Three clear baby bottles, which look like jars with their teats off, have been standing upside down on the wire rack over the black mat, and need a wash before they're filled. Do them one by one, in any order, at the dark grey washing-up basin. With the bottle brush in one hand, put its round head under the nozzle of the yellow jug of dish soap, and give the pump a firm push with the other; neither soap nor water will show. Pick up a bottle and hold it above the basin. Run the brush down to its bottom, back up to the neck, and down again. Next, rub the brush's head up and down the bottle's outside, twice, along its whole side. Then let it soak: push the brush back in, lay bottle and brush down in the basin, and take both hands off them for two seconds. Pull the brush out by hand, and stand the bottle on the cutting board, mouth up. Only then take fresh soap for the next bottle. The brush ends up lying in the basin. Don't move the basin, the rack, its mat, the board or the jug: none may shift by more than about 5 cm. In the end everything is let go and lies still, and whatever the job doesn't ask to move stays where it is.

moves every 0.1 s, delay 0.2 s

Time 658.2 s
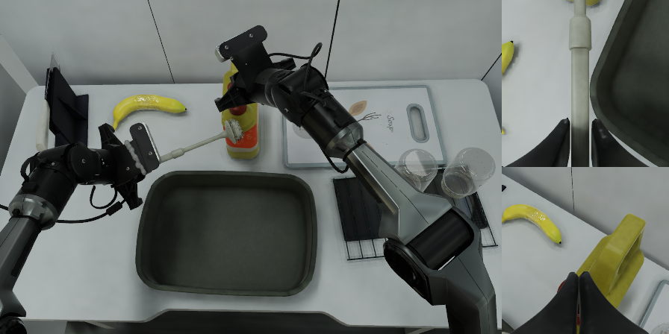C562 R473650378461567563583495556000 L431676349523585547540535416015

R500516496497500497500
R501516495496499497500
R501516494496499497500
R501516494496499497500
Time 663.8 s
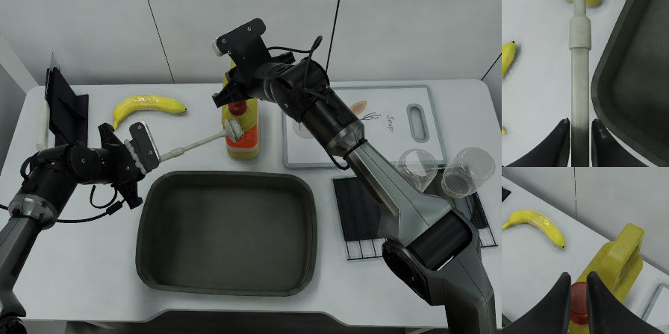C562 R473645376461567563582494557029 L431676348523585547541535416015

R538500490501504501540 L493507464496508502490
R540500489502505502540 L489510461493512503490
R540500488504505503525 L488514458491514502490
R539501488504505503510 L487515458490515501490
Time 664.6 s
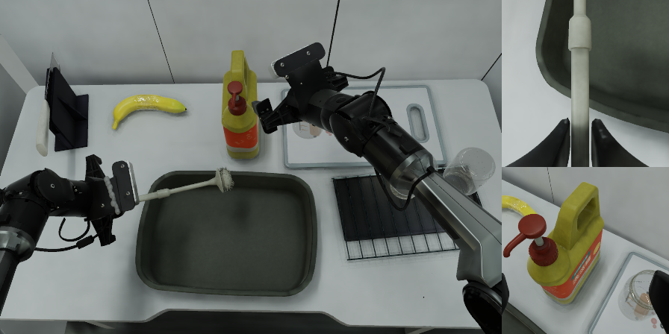C562 R497646366465563569587495549098 L423681331528590533523527407015

R539501488506507504500 L495510465493508493490
R539501488507507504500 L498507473495506494490
R539500488507507504500 L502504482497505496490
R539500488508507504500 L504503487497503497490
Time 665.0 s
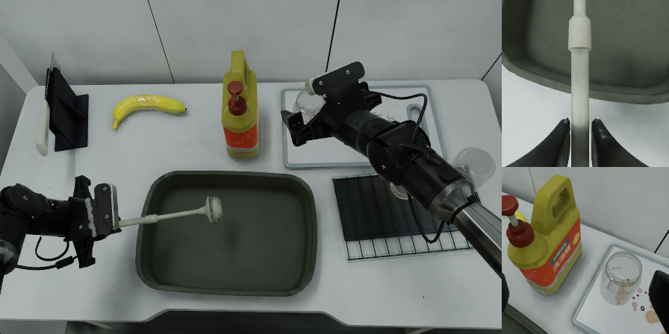C562 R509646362467558574590495544098 L419685323535590525518520404015

R540501489508508504500 L505502490497503498490
R540501488508508504500 L506501490497502498490
R539501488508508504500 L506501491497502498490
R539501488509508503500 L505501491498502498490
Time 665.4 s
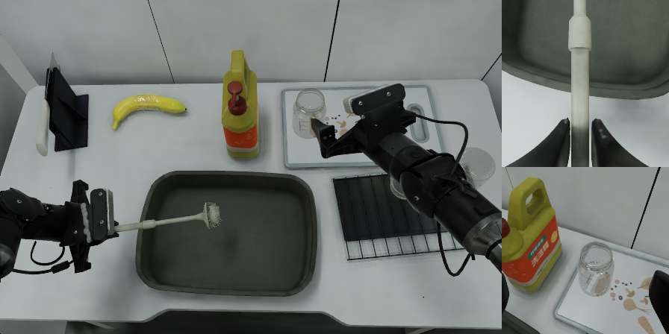C562 R524646356472549582594496535098 L419685321536590524517519403015

R539501488509509503500 L504501492498502498490
R540501487509509503500 L503501495
R540502487509510503500 L502500498
R539503487509510503500
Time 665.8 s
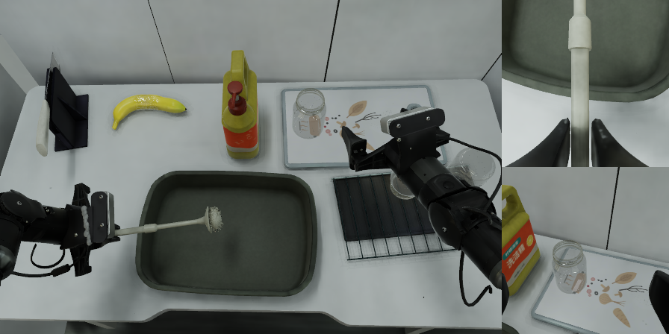C562 R537647351479540589597496525098 L420686319538590521515517403015

R538508488509510502500
R537512488508510502500
R534518489506510501500
R531523490504509501500
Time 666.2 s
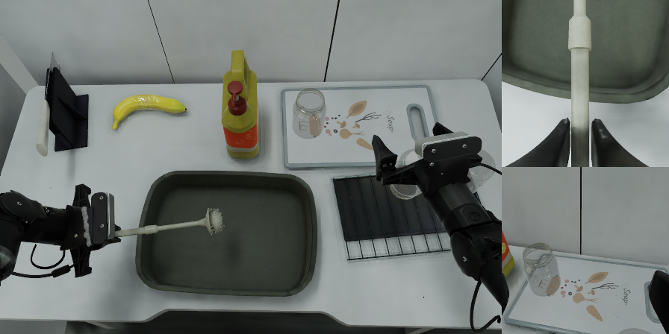C562 R550649346488531594599497513098 L420686319538590521515517403015

R526528492502508500500
R522533493500507500500
R515539496497505500500
R512543497495504500500
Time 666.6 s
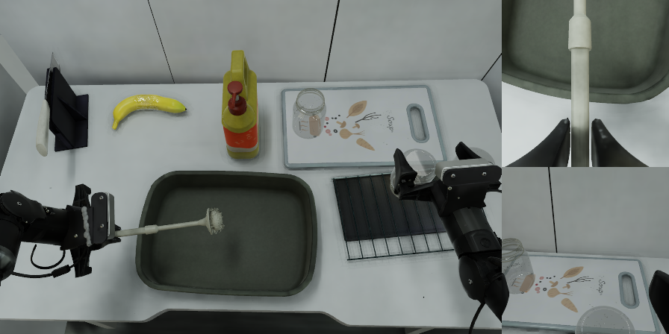C562 R559656343497527596600497504098 L420686319538590521515517403015

R509544499494503499500
R507541499493503499500
R505532499494502499500
R504527499495502500500
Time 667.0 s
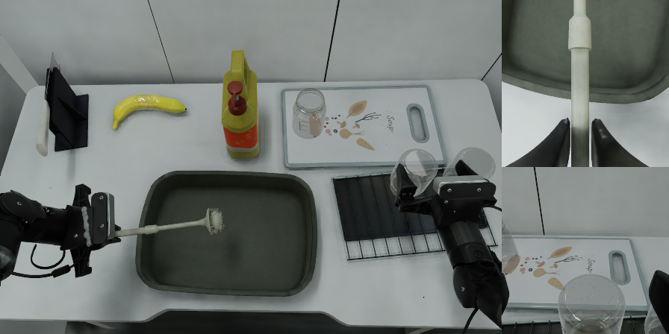C562 R562669342501532595600496500098 L420686319538590521515517403015

R504525499496501500500
R504523499496501500500
R503521499496501500500
R501518499496500500500
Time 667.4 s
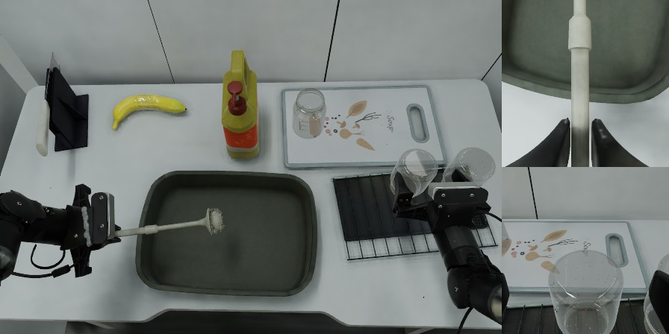C562 R564676342503536593600496498098 L420686319538590521515517403015

R501515499496500500500
R501514499496500500500
R501515499497500500500
R501516499497500500500
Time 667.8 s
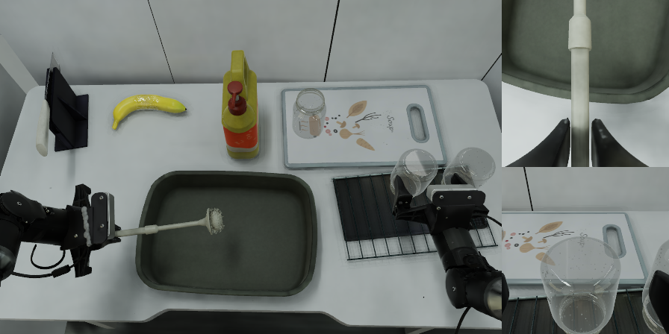C562 R564679342504538592600496498098 L420686319538590521515517403015

R500514498497500500500
R500511498
R499508499
R500508499
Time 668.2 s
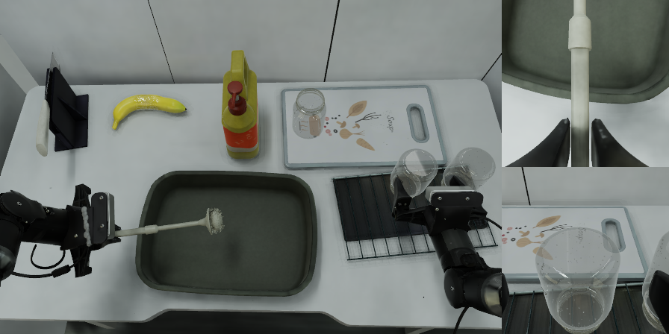C562 R565682343504539592600496498098 L420686319538590521515517403015

R499507499
R499507499
R499505499
R500503499
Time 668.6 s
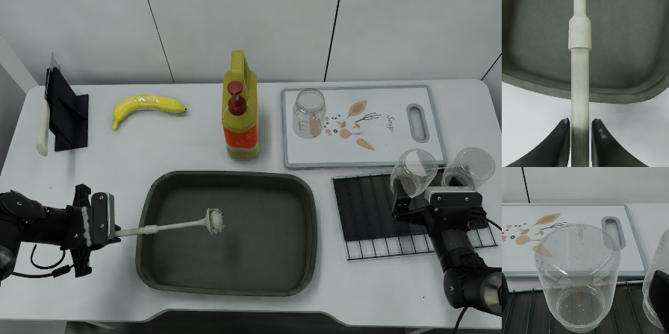C562 R565683343504540592600496498098 L420686319538590521515517403015

R500502499
hold
hold
hold
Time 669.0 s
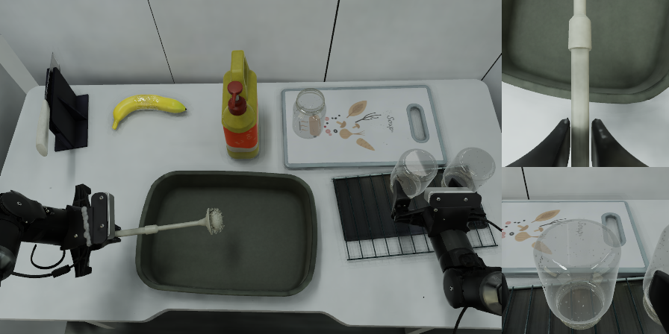C562 R565684342504541591600496498098 L420686319538590521515517403015

hold
R499504502
R499508504
R499515511
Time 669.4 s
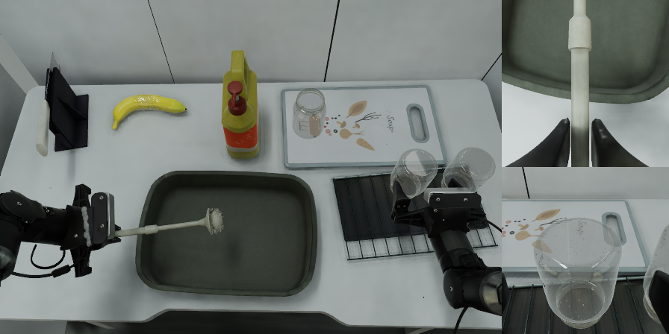C562 R565684342504541591600495498098 L420686319538590521515517403015

R498519518
R498517525
R497512530
R498506527
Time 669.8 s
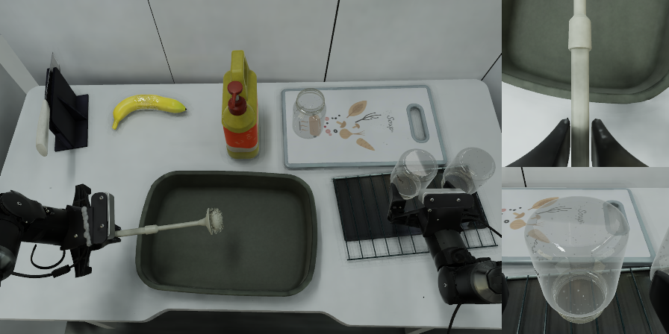C562 R564692346504543590600495498098 L420686319538590521515517403015

R498503522
R498499514502500500460
R499497509502500500460
R499496506502500500469
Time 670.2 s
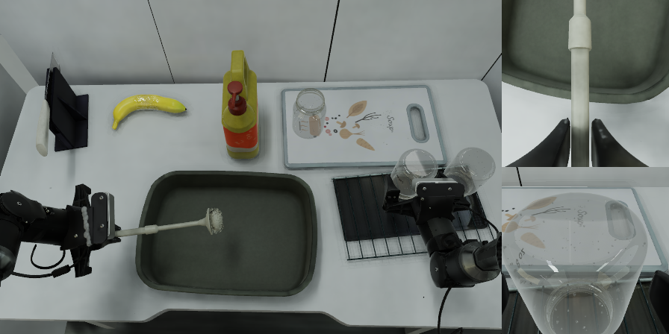C562 R564695352504542591600495498085 L420686319538590521515517403015

R499496506502500500479
R499496505502500500479
R499496505501500500479
R499491504
